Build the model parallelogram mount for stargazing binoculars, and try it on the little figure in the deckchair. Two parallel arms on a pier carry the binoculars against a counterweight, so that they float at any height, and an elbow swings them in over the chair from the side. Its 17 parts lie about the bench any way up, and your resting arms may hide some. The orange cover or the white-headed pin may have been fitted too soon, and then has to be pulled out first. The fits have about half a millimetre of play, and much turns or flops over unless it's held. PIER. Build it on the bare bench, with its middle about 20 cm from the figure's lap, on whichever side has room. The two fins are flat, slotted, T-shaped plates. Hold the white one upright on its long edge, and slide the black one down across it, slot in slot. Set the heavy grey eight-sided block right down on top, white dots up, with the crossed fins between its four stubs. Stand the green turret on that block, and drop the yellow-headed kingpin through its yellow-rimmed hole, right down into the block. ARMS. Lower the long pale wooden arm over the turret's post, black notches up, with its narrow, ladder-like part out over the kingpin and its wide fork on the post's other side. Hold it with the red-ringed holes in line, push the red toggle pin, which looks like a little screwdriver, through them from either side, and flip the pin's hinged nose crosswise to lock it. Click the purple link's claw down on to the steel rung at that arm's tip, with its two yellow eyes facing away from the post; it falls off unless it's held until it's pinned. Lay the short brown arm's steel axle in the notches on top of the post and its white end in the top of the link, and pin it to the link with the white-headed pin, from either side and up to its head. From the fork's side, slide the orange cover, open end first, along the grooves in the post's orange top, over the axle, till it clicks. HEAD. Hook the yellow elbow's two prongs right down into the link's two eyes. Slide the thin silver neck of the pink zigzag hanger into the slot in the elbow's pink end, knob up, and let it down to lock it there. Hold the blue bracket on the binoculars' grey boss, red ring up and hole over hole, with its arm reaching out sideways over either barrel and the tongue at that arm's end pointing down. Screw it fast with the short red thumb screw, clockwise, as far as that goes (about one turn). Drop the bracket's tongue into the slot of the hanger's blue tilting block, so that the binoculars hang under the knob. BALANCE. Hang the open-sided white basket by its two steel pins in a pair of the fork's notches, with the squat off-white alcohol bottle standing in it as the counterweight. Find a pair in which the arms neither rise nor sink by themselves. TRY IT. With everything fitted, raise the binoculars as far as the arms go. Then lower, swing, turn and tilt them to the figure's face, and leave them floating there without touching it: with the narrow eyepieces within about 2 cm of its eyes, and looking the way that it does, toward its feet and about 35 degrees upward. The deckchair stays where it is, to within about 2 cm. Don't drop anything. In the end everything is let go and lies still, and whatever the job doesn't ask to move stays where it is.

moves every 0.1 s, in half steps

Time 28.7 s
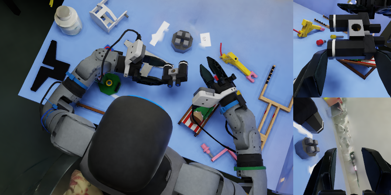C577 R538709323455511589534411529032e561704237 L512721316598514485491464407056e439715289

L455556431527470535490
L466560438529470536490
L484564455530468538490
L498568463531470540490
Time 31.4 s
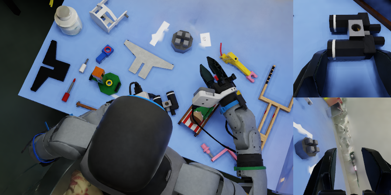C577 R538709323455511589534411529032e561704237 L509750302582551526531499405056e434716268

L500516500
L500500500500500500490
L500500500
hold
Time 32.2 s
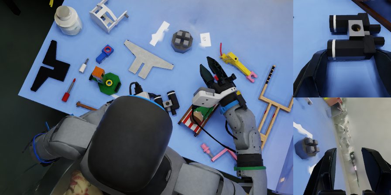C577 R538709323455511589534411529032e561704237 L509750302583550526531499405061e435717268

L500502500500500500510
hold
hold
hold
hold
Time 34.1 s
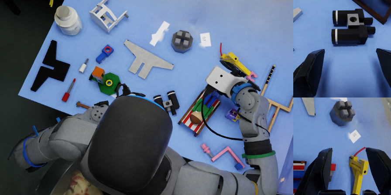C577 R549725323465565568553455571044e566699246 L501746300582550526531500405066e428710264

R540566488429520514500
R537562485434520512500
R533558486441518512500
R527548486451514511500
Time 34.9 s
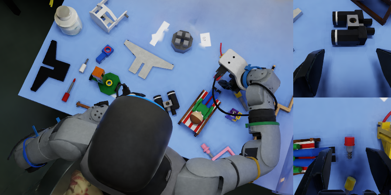C577 R557739321463587532567501575044e566694262 L501745300583550526531499405066e427710264

R508504499
R504500501
R503498503
R503498503
R503498503
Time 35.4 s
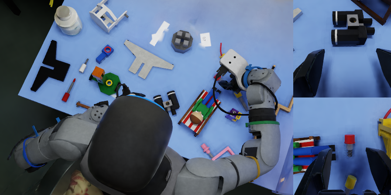C577 R558739320464588531567502574044e566694262 L501745300583550526531499405066e427710264

hold
hold
hold
hold
hold
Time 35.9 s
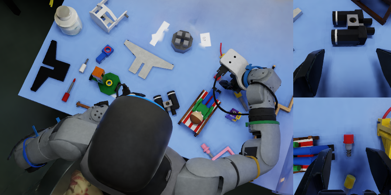C577 R558739321464588531567501574044e566694263 L501745300583550526531499405066e427710264

R497508503500500500490
R496518506500500500490
R493532511500500500494
R494540513
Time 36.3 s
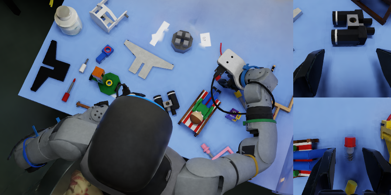C577 R556743322463588530567502574034e564696264 L501745300583550526531499405066e427710264

R492542513
R493540511
R497534510
R498530507
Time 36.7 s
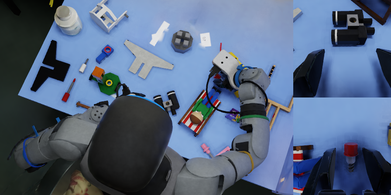C577 R555749324463588531567502574034e561698266 L501745300583550526531499405066e427710264

R498522505
R497518503
R499508503
R500504500
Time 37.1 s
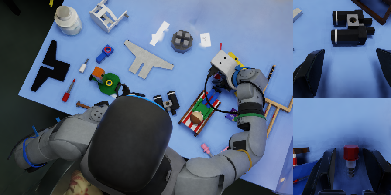C577 R554752324464588531567502574034e560699267 L501745300583550526531499405066e427710264

hold
hold
R500502500499498498465
R500502500499498498465
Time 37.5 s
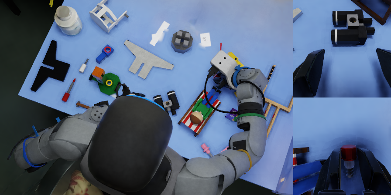C577 R554752324464588530567502574020e560699267 L501745300583550526531499405066e427710264

R500500500499498498479
R500500500500500500481
R500500500500500500481
R500500500500500500481
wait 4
R500490500
R500482500
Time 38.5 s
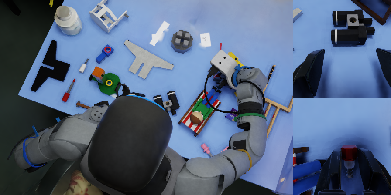C577 R554751324465588530567501575019e560699267 L501745300583550526531499405066e427710264

R500472500
R500466500
R495464504504496501490
R488464508508492499490
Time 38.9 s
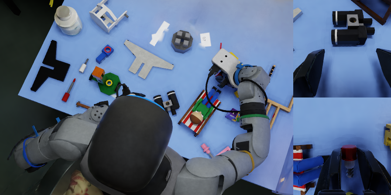C577 R555747324465589530565500576019e562698266 L501745300583550526531499405066e427710264

R475472513516480497490
R467478515521472493490
R458488521530460488490
R455494522533454485490
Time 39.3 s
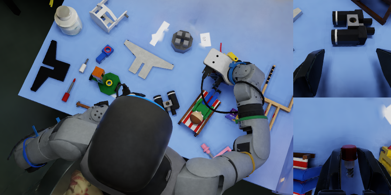C577 R549744327463586535551487585019e562698266 L501745300583550526531499405066e427710264

R452498521533454485490
R451500519532456487490
R459504516526464489490
R467506514522470490490
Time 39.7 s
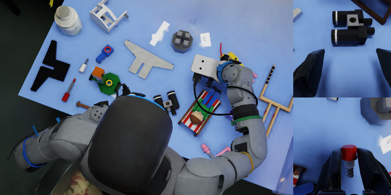C577 R541744330460583540527469591019e561699266 L501745300583550526531499405066e427710264

R480520509513482495490
R489528506508490497490
R496532501
R499528498
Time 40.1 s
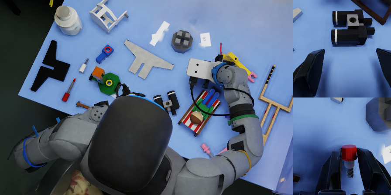C577 R539748331460582541521464591019e559701267 L501745300583550526531499405066e427710264

R499516498
R500508500
R500502500
hold
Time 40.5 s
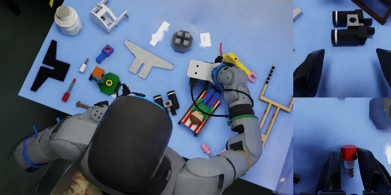C577 R539750331460582541521465591019e559701267 L501745300583550526531499405066e427710264

hold
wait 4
R499502503
R499504503500504500490
R499508503498506501490
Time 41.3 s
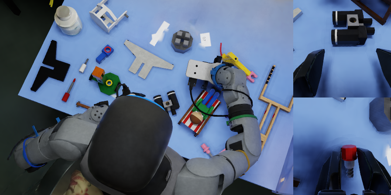C577 R539750331459581541521464591019e559702267 L501745300583550526531499405066e427710264

R503508501498506501490
R500508500
R504510499
R502510499
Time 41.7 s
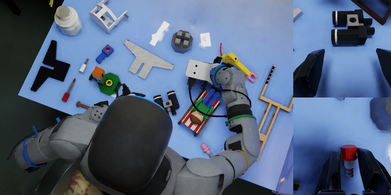C577 R539751331460581542523465591019e558702267 L501745300583550526531499405066e427710264

R502510499
R502510499
R501512497
R500500500500500500490
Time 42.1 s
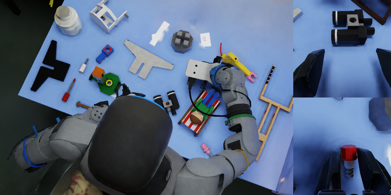C577 R539751332459580543523463590019e558702267 L501745300583550526531499405066e427710264

R500500500
hold
hold
hold
R502502499500500500514
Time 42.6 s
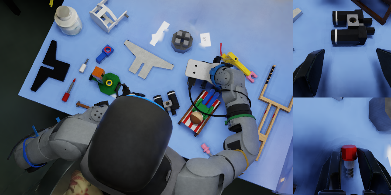C577 R538751332459580543523463590020e558702267 L501745300583550526531499405066e427710264

R502502499500500500512
R502500499500500500510
hold
hold
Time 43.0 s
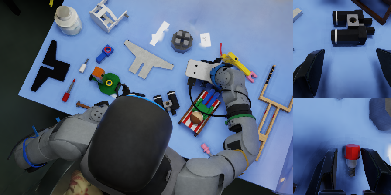C577 R539752332459581543523464590030e558702267 L501745300583550526531499405066e427710264

hold
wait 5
R502494495 L503488503494502502478
R508488491 L506476504491504505478
R511480488 L510464509486508509487
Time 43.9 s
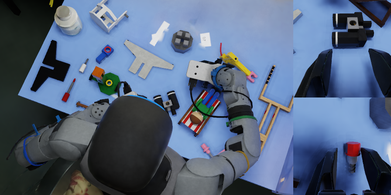C577 R540750331460581543523463590030e559702266 L501743301582552523529497404045e428711267

R511474490 L508460510482508510500
R509470489 L501468515480508515500
R510468486 L495476516477506520500
R509472489 L486484526479502526500
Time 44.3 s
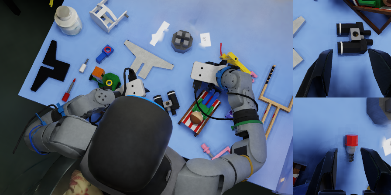C577 R542746328460581543522463590030e561701263 L503736305578561515526490404045e432714278

R506476492 L475492532479500531500
R501486497 L464502538482496534500e527490578
R501494497 L460506543484492533500e518480572
L456510545485490530500
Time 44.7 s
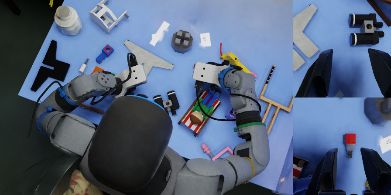C577 R543744327460581543522463590030e563700262 L498735311566575510529487405045e437712291

L457506548488488527500
L444504566490480533500
L436500579491476535500
L425500585489466536500
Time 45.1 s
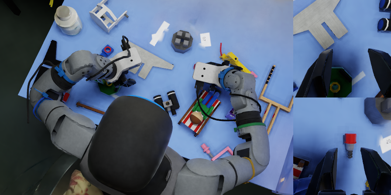C577 R543744327459581543523463590030e563700262 L487736323547587513541492409045e435703301

L419502591491460535500
L420502587491454529500
L421506584493452523500
L434508567496454514500
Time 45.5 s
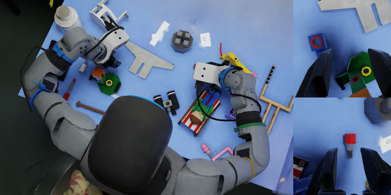C577 R543744327459581543523463590030e563700262 L474737336528595517563496422045e434695306

L443508562499458511500
L457502548502468506500e494474506
L471496539505476502500e492470507
L487494524504486499500
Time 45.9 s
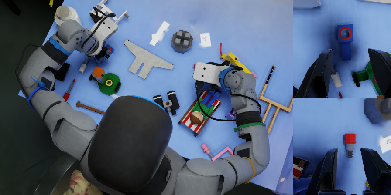C577 R543744327459581543523463590030e563700262 L467740342519596521575500433045e434692307

L501494515502492495500
L501488516503496497500
L501486516503496497500
L499486515504496499500
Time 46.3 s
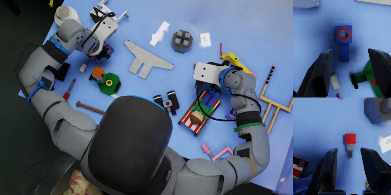C577 R543744327459581543523463590030e563700262 L467740342520596520575498434045e434691307

L496488514506496498500
L500488513506496498500
L501490510
L501496504
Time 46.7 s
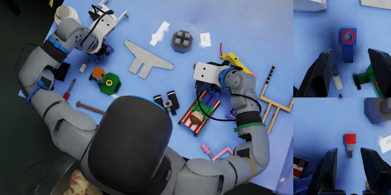C577 R543744327459581543523463590030e563700262 L467739344519595523577500436045e433691307

hold
hold
hold
hold
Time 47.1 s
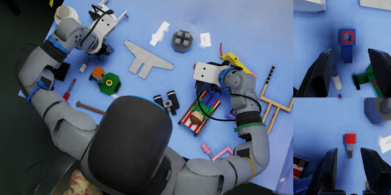C577 R543744327459581543523463590030e563700262 L467738344520595523577500436045e434691307

hold
L501510504
L504518507
L504534511
L505542515
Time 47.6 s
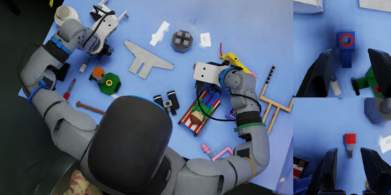C577 R543744327459581543523463590030e563700262 L468742345521595522577498436045e434692307

L505544515e511502507
L503542514e508502506
L501538508
L500534506
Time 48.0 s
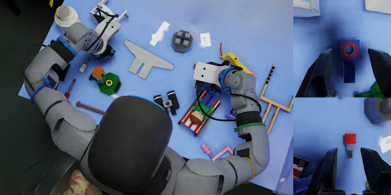C577 R543744327459581543523463590030e563700262 L469748347521595522577499436045e436693308

L500524506
L499518504
L499510503
L498506501
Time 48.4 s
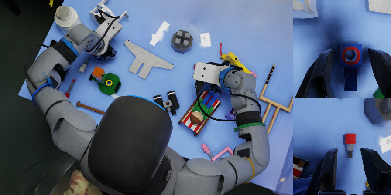C577 R543744327459581543523463590030e563700262 L470751347520595523577499436045e437694308

L498504501
L498504501
L498504501
L497504499
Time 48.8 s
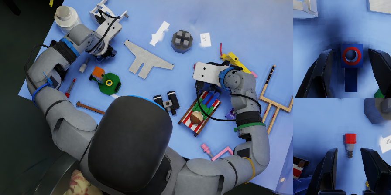C577 R543744327459581543523463590030e563700262 L469751347520595523577499436045e437694308

hold
hold
hold
L500500500500500500460
L500500500500500500460
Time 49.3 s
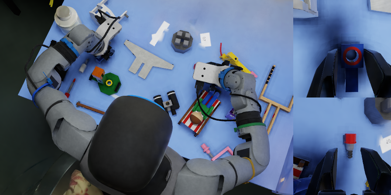C577 R543744327459581543523463590030e563700262 L469751347520595523577500436028e437694308

L500500500500500500469
L500500500500500500475
L500500500500500500475
L500500500500500500475
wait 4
L500490500
L500480500
L500468500
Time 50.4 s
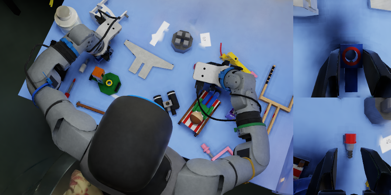C577 R543744327459581543523463590030e563700262 L469750347519596523577500436025e437694308

L503460503
L498460507
L493462511
L477472525499502498490
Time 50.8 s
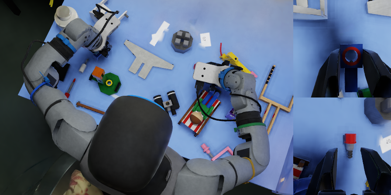C577 R543744327459581543523463590030e563700262 L469744348520595522576499435025e436691309

L466484537
L454502543499502504490
L456512538
L466524524
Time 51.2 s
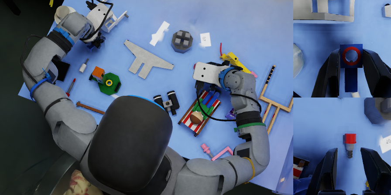C577 R543744327459581543523463590030e563700262 L463744354520596521575499434025e437688311

L479532513
L494530506
L495526504
L495516504
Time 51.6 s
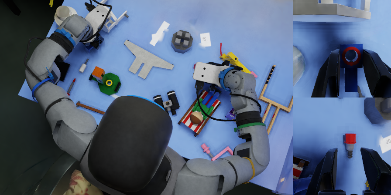C577 R543744327459581543523463590030e563700262 L462749355520596522575499434025e438689311

L497508503
L494502502
L496500501
hold
L496500501
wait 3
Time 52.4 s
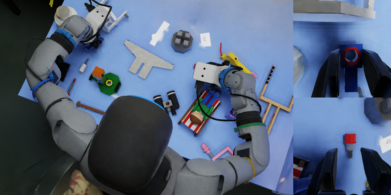C577 R543744327459581543523463590030e563700262 L461749356519596522576500434025e439690311

L498504501
L498508501500502500490
L500510500
L501512497
L501514497
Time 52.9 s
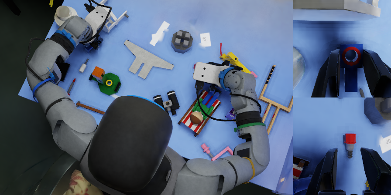C577 R543744327459581543523463590030e563700262 L461751356519596522575500434025e439690311

L500512500
L500512500
L499510498
L501510497
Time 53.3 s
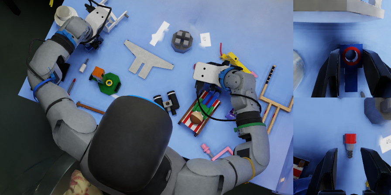C577 R543744327459581543523463590030e563700262 L461751356520595522575500434025e439691311

L500500500
hold
hold
hold
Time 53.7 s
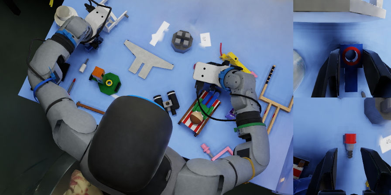C577 R543744327459581543523463590030e563700262 L461751356520596522575500434025e439691311

hold
L502500499502500499514
L502502499502500499512
L502500499500500500510
L503496501
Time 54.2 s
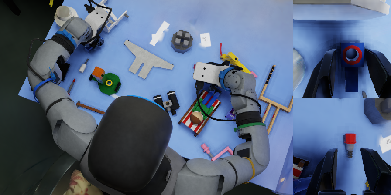C577 R543744327459581543523463590030e563700262 L460752356519596522575500434036e439691311

hold
hold
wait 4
L499490498
L496480495
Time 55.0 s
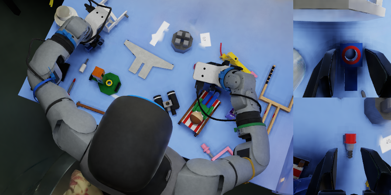C577 R543744327459581543523463590030e563700262 L460751356519596522575500434036e439690311

L494470494
L495468491
L491466486504500494500
L490466482511500490500
